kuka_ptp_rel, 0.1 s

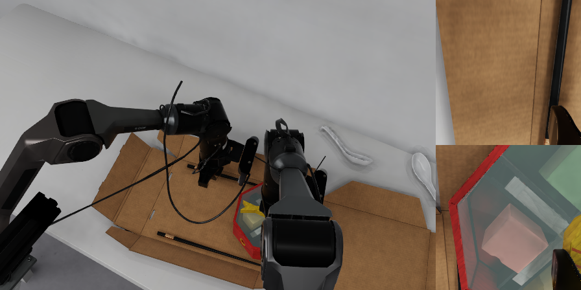R joints 24 105 -72 -2 62 103, 311 -160 81, -1 -1 -100, -97 -23 1, 24. L joints -40 131 -105 8 65 37, 372 9 35, 12 5 -99, -98 -15 -13, 18. Camera -201 -297 984, 54 28 -79, 46 -89 0

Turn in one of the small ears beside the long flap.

R: PTP_REL {A1 1.05, A2 0.45, A3 -0.64, A4 -0.01, A5 0.16, A6 -1.76}
R: GRIP(9.9)
L: PTP_REL {A1 1.91, A2 -2.62, A3 2.68, A4 -1.72, A5 -1.04, A6 1.70}
L: GRIP(17.9)
